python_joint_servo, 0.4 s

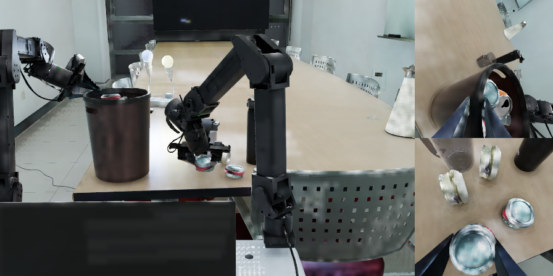R joints 41 94 55 -26 32 49, 329 -138 53, 59 -17 -79, -28 -96 0, 52. L joints 3 105 97 -48 56 0, 438 190 244, 37 -80 -46, -41 -59 70, 19. Camera -854 -151 488, 96 0 -29, 0 -100 -1
right.servo_j([0.713, 1.648, 0.965, -0.455, 0.562, 0.860])
right.gripper.move(0.052)
left.servo_j([0.060, 1.834, 1.697, -0.838, 0.975, -0.006])
left.gripper.move(0.019)

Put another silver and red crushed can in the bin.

right.servo_j([0.725, 1.627, 0.981, -0.504, 0.593, 0.881])
right.gripper.move(0.045)
left.gripper.move(0.015)
